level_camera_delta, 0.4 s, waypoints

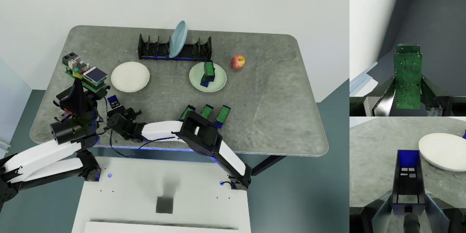R -231 845 461, -42 49 76, 87 -3 50, 40. L -198 401 307, 26 -94 23, -45 -33 -83, 35. Camera 920, 2 89 46, 100 -2 0

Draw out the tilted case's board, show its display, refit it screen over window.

R498530499497503499460 L500499496502501501465
